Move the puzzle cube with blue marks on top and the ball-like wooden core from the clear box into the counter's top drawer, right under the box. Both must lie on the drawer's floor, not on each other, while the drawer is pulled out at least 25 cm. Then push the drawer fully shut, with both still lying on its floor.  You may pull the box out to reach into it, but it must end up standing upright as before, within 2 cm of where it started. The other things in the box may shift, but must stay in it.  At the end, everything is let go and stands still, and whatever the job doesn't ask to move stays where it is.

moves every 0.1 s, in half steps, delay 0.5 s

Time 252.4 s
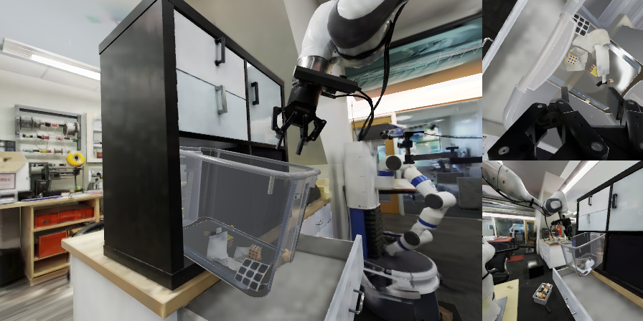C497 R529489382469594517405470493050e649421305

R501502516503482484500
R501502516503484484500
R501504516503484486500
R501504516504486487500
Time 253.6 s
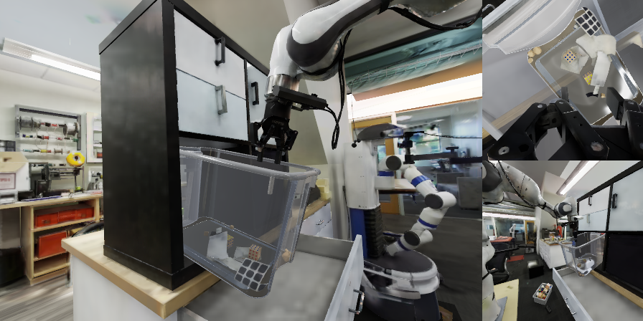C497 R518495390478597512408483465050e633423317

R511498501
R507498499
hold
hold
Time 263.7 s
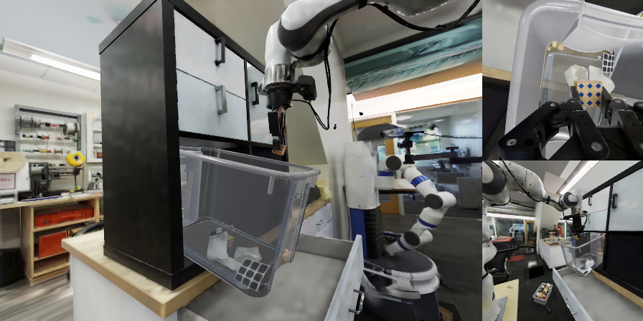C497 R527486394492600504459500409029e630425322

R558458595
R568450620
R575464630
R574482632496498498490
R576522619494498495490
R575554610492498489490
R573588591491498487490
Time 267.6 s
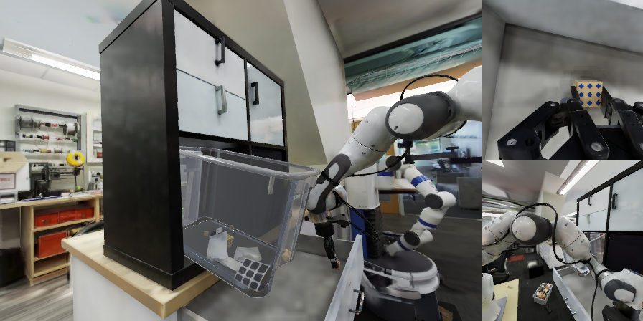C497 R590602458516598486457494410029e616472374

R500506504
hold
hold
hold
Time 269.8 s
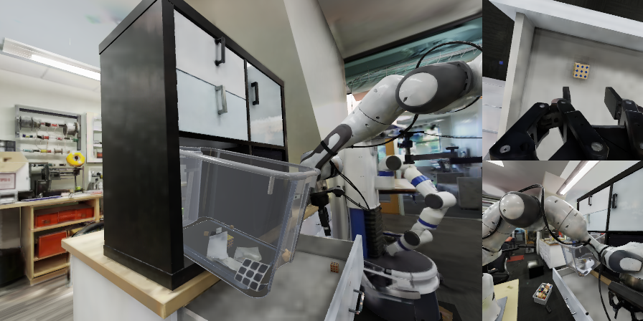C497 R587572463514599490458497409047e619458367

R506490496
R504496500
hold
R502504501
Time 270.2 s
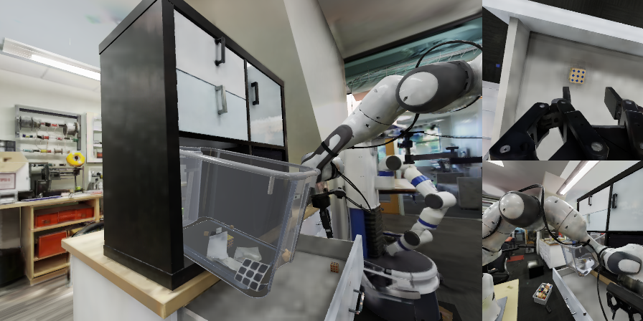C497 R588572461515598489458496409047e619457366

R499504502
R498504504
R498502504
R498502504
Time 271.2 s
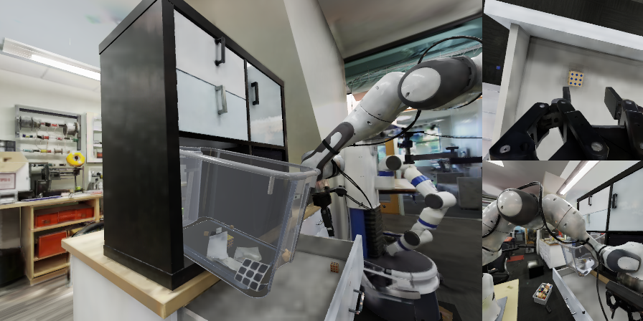C497 R589571460516598489458496409047e619456366

R502338487513548500500
R501328480513550502500
R503334475513552502500
R498344468512552503500
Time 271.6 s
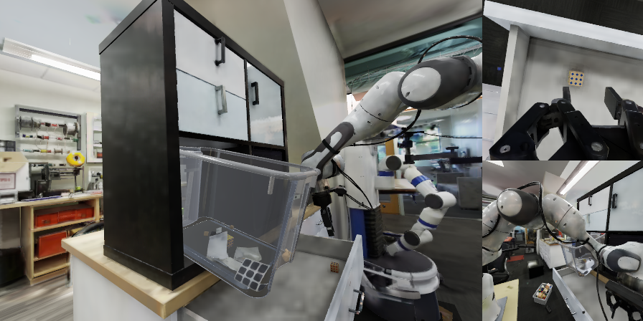C497 R589568460516598490453498412047e620454364

R492352463512552503500
R478358454513552502500
R468360447513552502500
R455366438513550502500
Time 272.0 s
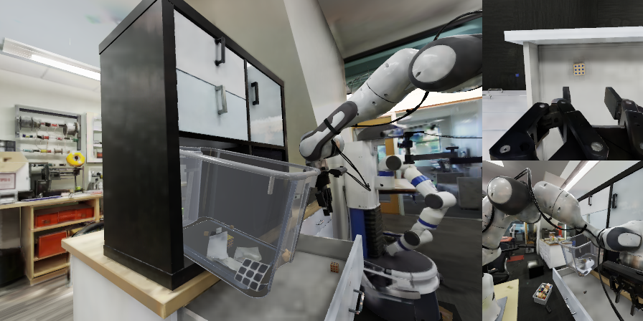C497 R589547461514599494435505424047e621447358

R447372434513548500500
R436382426512544499500
R428390425512542499500
R419400420512540499500
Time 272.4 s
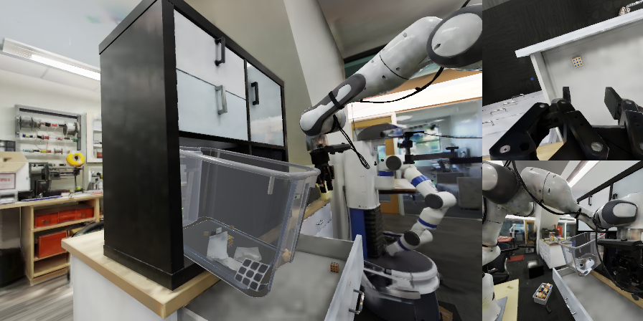C497 R587524458512599498417509445047e624438350

R412408420509538500500
R409414418509538500500
R407416417509536500500
R414428425510532498500
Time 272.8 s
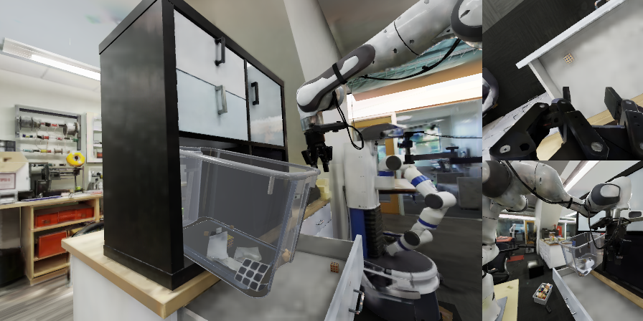C497 R578505448512599502406512468047e626432341

R423438434508530497500
R430448442507528499500
R451466463504520500500
R450478462505522498490
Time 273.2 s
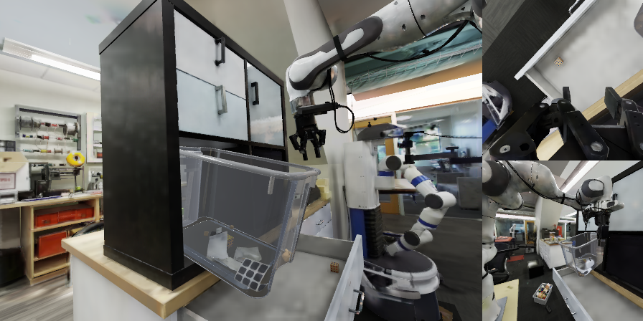C497 R562489434513599506401513491047e625430334

R444490455505526498490
R432496447507530499492
R426510442508532497488
R424524441510534498488
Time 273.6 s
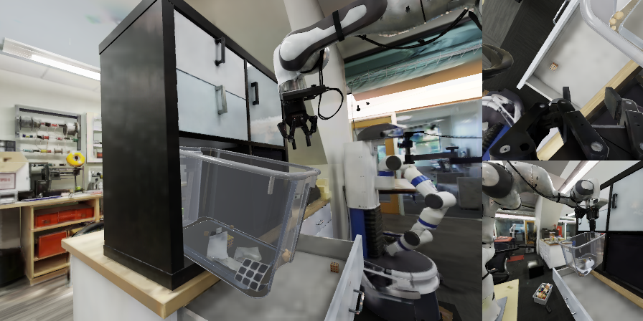C497 R551481424514599509401513506047e623429331

R432532447508532497490
R435544451508532497487
R438554454508532497488
R440562455510532498490
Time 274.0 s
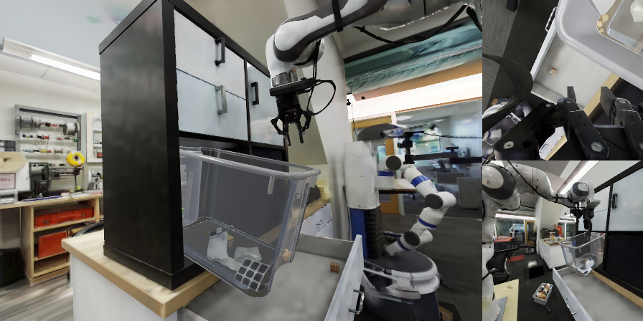C497 R545480418514598510403512519035e621429329

R442574463510528498491
R445584471510526498491
R448592479510522498493
R462572491506516501500
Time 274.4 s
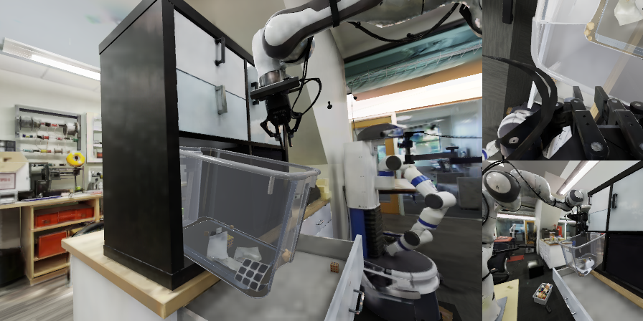C497 R534484408518598513409512539012e617431327

R469576500506510501500
R474580507504508500500
R475590510505506498490
R479574507
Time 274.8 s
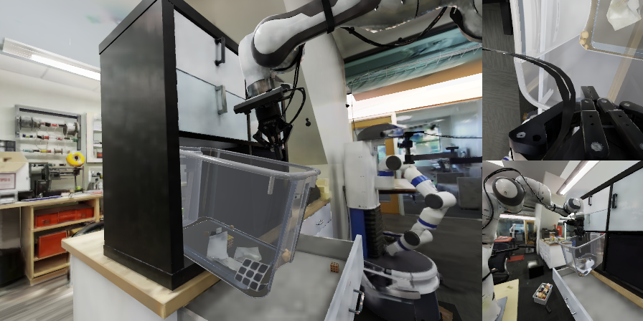C497 R528493402522597514415512551003e614432327

R481580511504500497497
R483584516
R483592521504500497500
R487576518
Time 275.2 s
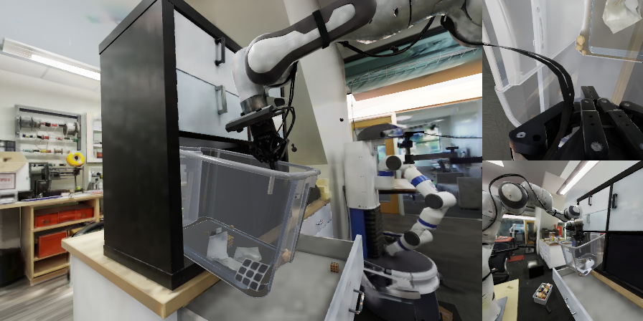C497 R525506402525596516420511558003e610435327

R488580521501500498500
R489584522501498498500
R490594524500498496500
R492574521
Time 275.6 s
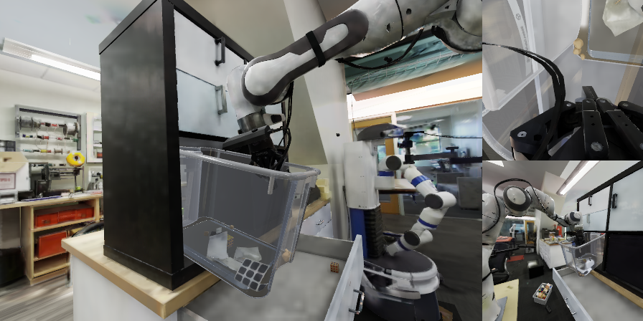C497 R523517403527595517421512560000e606437329

R495580520497500496500
R498580519495502496500
R499580520494502495500
R496566518495502496500
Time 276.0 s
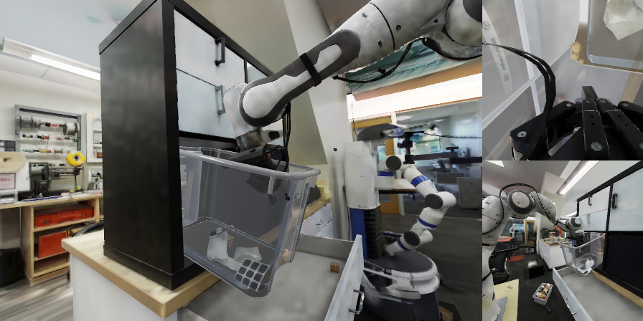C497 R523527405529594518421513560000e603440330

R495560515495502497500
R491550514495502497500
R489544513494502499500
R488540512492502498500
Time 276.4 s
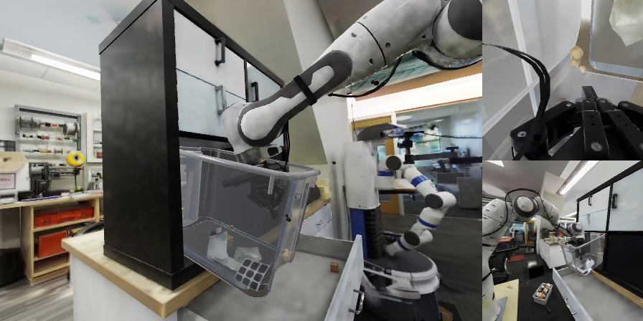C497 R525539406534593516423518561000e599444332

R488536510492502498500
R488532507492502498500
R488530505491502500500
R490528502491502500500
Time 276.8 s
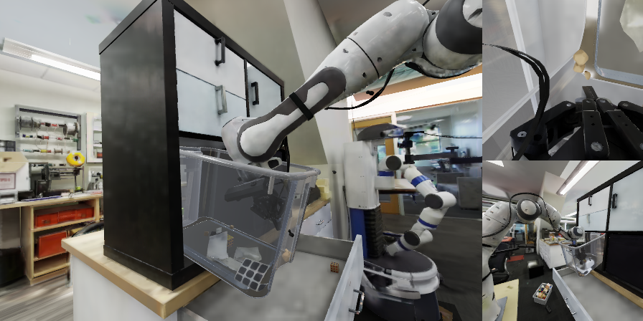C497 R526546407538591515424522561000e597447334

R493526501489504499500
R491522500491504500500
R489518499491502500500
R488512497491502500500
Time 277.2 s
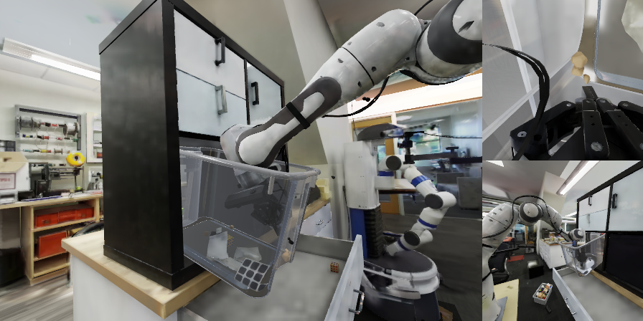C497 R527550408539591514425523561000e595450335

R488510497490502502500
R488508497490502502500
R489508495490502502500
R490508497493500501500
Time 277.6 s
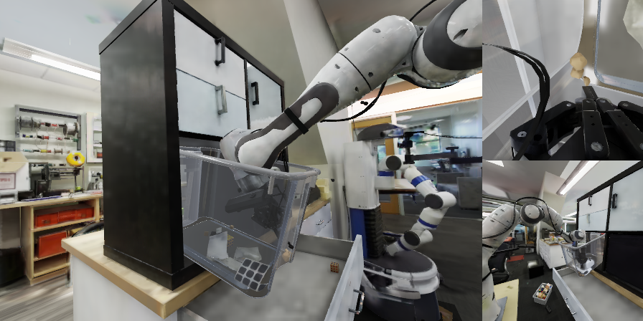C497 R527552409540590513425524562000e594451336

R494506499
R496504500
hold
hold
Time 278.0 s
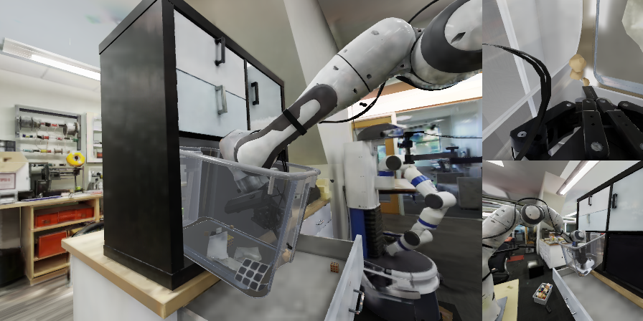C497 R527553409540591512426525562000e593452337

hold
hold
hold
hold
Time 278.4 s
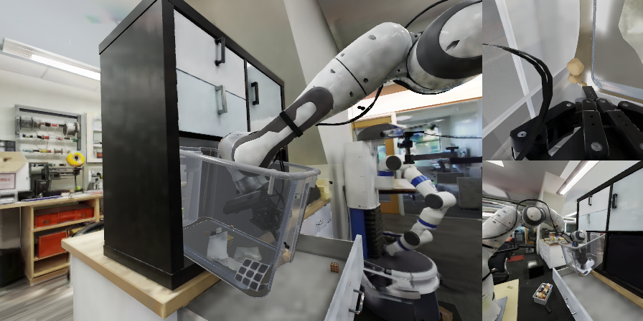C497 R526554409540591510426526562000e592454337

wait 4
R514514498496504494500
R526528497492506489500
R531538500491506487500
R530546503492506485500
R520540505493506488500
R513534506494504490500
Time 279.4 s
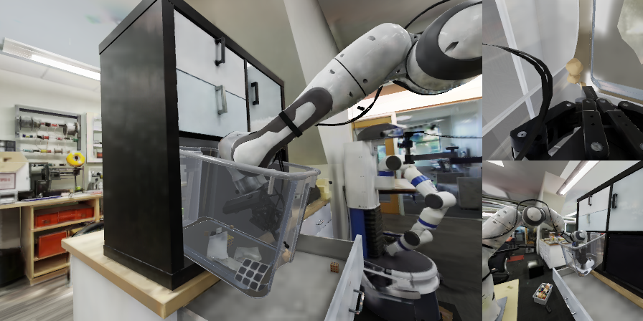C497 R526554409541591510426527561000e592454338

R504522506496502494500
R496512507
R488506501498502499500
R482506496497502501500
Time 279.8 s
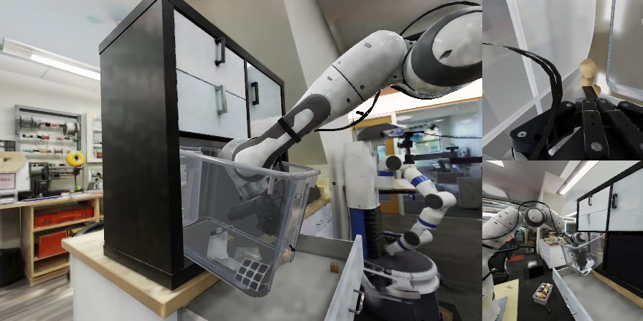C497 R532559408548588504430535562000e591456339

R476506490494500504500
R470506488493500505500
R468508484490500506500
R469510482489500508500
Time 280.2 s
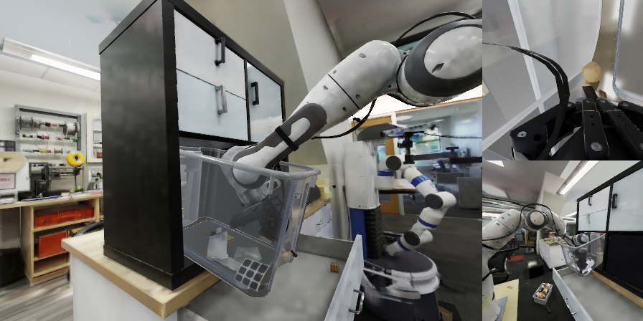C497 R533561408550587502432538562000e590459340

R471512482487500509500
R474514481488500510500
R481512489492500507500
R482512491493500505500
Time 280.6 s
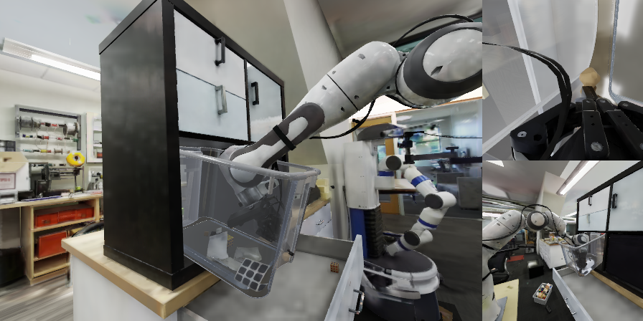C497 R531561406548588499431538562000e589460341

R481510493493500505500
R480510490492500507500
R483510494495500506500
R483510494495500506500
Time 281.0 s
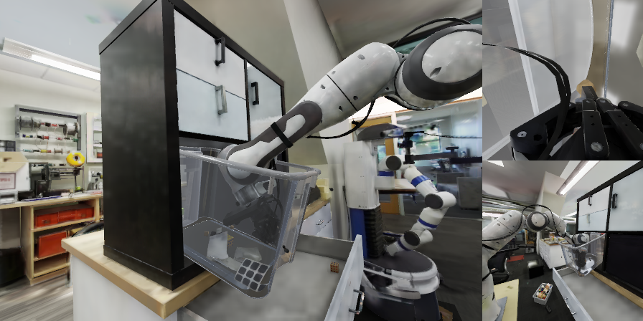C497 R527562402545589494429539559000e589461341

R483508494495500506500
R481508493495500506500
R486508497
R488508501
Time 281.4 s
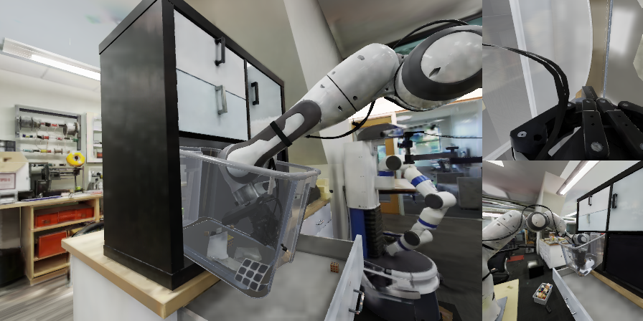C497 R525562400542590491428540557000e589461342

R491508505
R491508505
R491508505
R491508505
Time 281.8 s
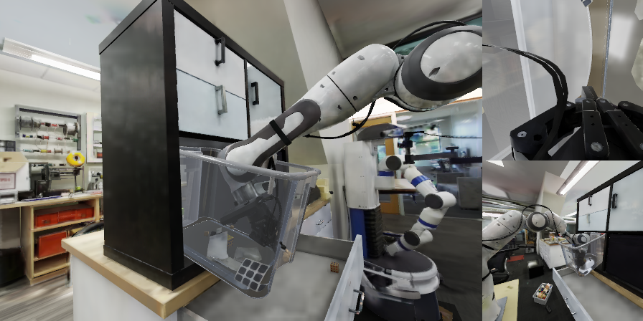C497 R524563398541591488428540556000e590461342

R493508505
R493508505
R496506505
R496504503
R496502503
hold
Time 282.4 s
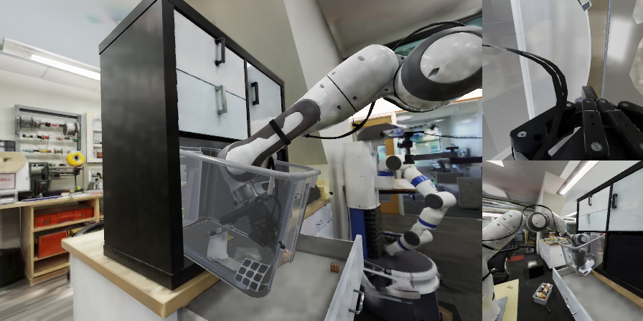C497 R523563398540591488427540556000e590461342

hold
hold
hold
hold
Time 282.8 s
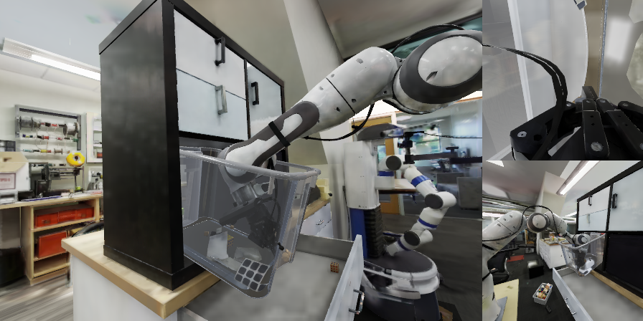C497 R523564399540591488427540556000e589462343

R493478501505500503500
R486458502511498505500
R491448509513498504500
R503444512518498500500
R524454523519500494500
R539468530521500488500
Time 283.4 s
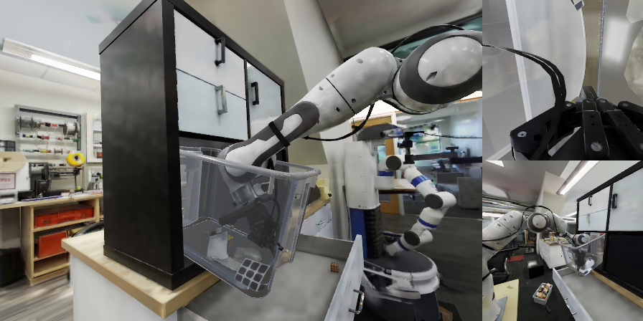C497 R522564399539591488427539556000e589461342

R548482530520500485500
R547488523519502485500
R545490517518502486500
R540490515517500488500
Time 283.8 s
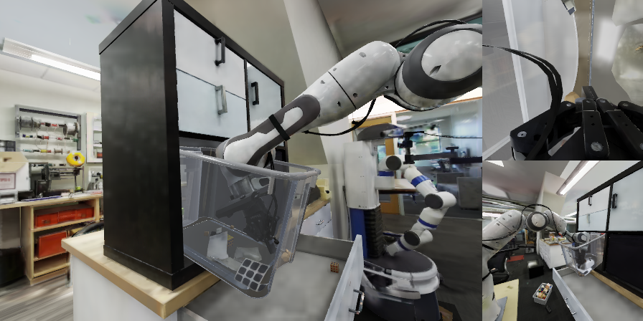C497 R519558401536593492425534557000e590460342

R538490514516500490500
R538490514516500490500
R538490514514500489500
R538488514514500489500
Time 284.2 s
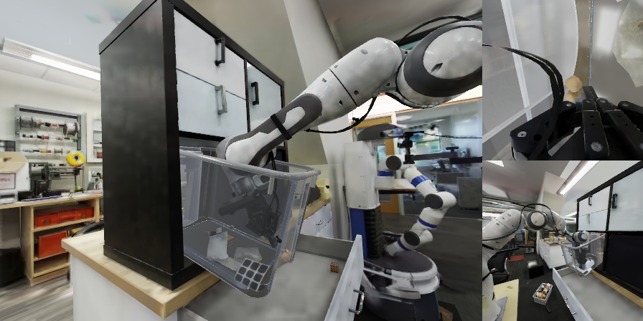C497 R522557405539592497426533559000e590459341

R531486509513500491500
R527486504512500493500
R523486502510500494500
R522486500510500494500
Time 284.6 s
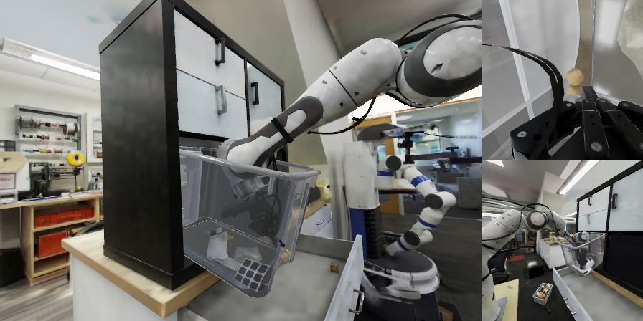C497 R525558407542591500427533560000e590459341

R521486502509500495500
R521486502509500495500
R519488498507500495500
R516492494
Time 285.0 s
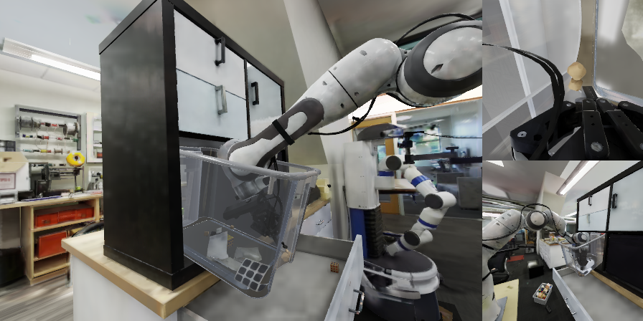C497 R526558408544590502428533561000e590459341

R511496496
R505500498
hold
hold
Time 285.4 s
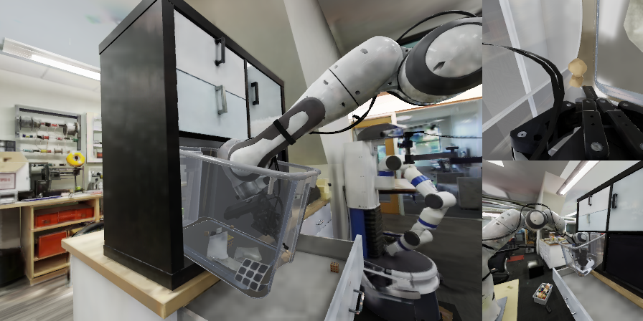C497 R527557409545589504428533562000e590458340

R496502503
R496502503
R496502503
hold
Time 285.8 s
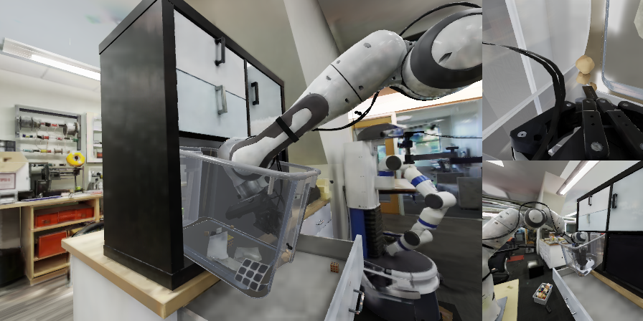C497 R529556408546589506429533562000e591456338

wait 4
R504516500496502498500
R510532498494504495500
R512540497492504494500
R513542495490504493500
R508532493489504495500
R502520492491504496500
R497508492492502498500
R494502490492502498500
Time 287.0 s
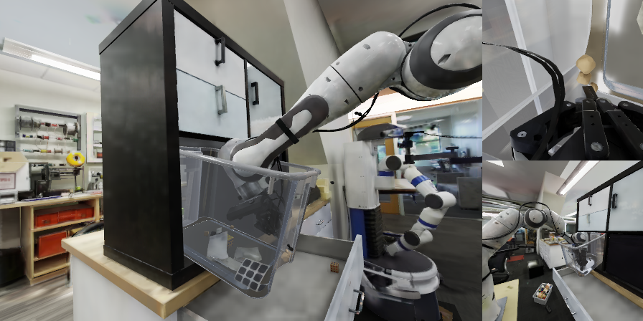C497 R531558409547588505430534562000e590457339

R494498490491502500500
R496498489492502498500
R494502486491502500500
R489506481491502500500
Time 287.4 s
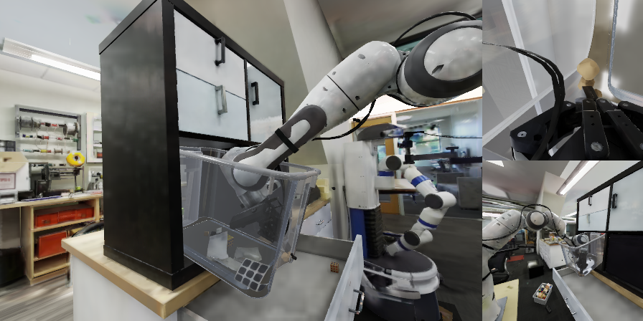C497 R533563409549587504431536563000e589459340

R485510481491502505500
R481512480488500505500
R479510479488500507500
R477508480488500507500
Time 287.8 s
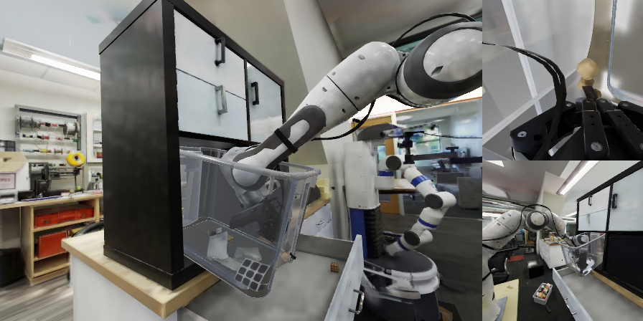C497 R532562409550587503431537563000e589460340

R475504479487500509500
R473504478487500509500
R480502481488500505500
R482502482490500506500
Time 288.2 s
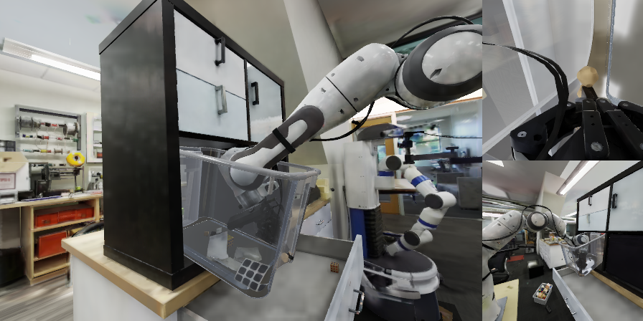C497 R530563406548588500431538562000e589461341

R485502481490500506500
R485502481490500506500
R487502485491500505500
R487502485491500505500
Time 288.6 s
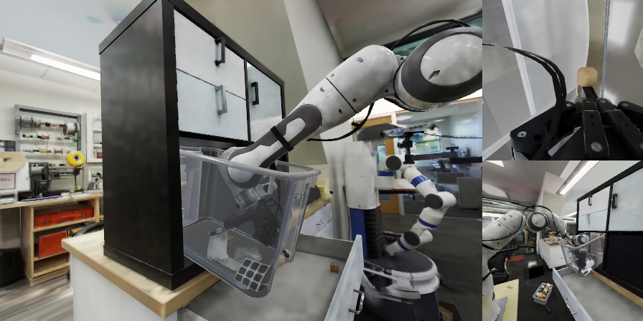C497 R527564403544590495429538559000e589461341

R486502484491500505500
R486502482491500505500
R491502487492500503500
R495502491495500502500
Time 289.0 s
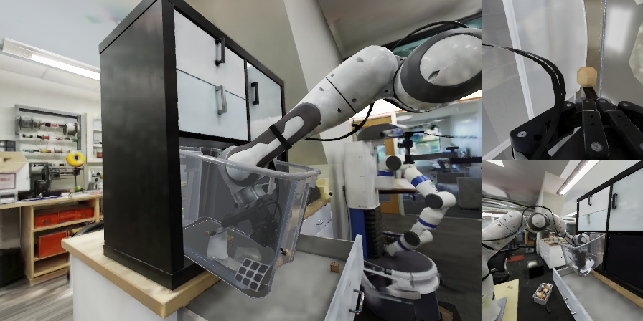C497 R525564401542590493428538558000e589462342

R498502495
R498502495
R498502495
R498502495
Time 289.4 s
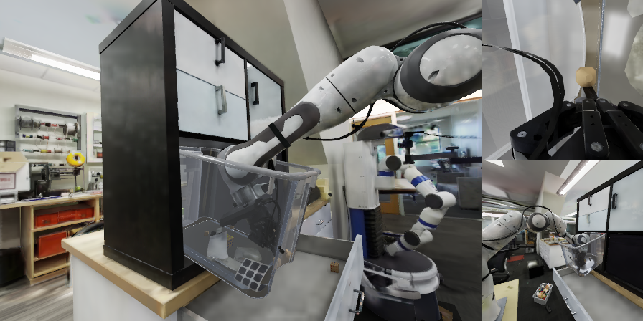C497 R523564400540591491427538557000e589462342

hold
hold
hold
hold
hold
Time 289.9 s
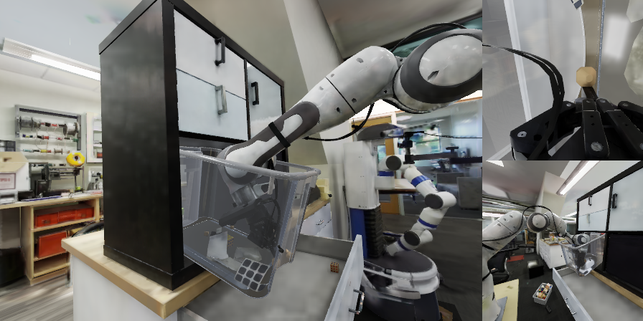C497 R523564399540591489427538557000e589462342

R496482505501500507500
R488466510500500513500
R474450498503498521500
R461440483504498529500
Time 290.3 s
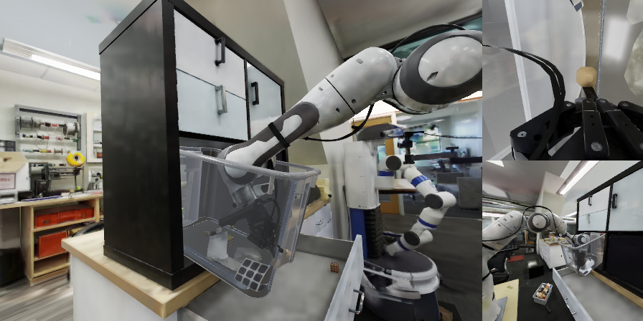C497 R522564399540591489427539556000e589462342

R463444475505498527500
R476454468505498522500
R493472474492456521514
R504488482481416517513
R512498488472384517523
R517500497472370517514
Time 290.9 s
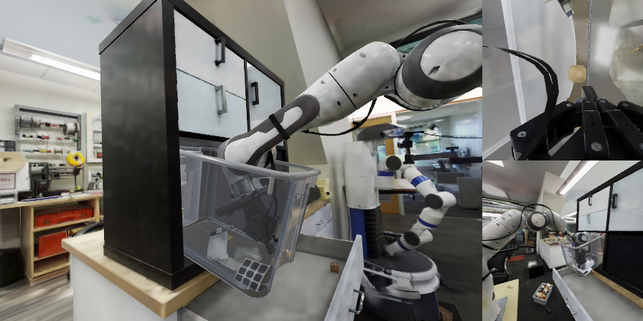C497 R516558399530595489423531556000e591459342

R518500504472362517524
R518498504473358518516
R514496503473356518512
R514496503473356518506
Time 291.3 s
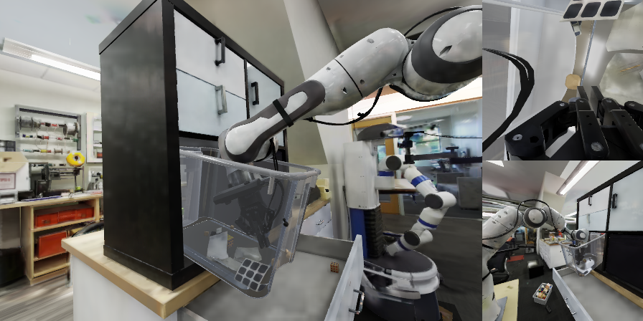C497 R513554396525596488410528534013e593455341

R514496503485398513500
R513496504495440506500
R513498504503472504500
R512498503508484502500
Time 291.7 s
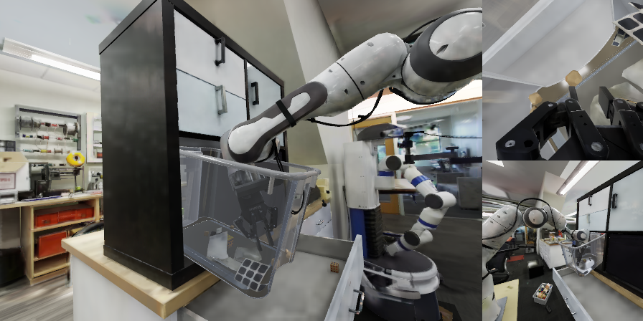C497 R514555395524596486409518464035e595455344

R513498504509490500500
R513498504509494500500
R515500501507496499500
R515502496
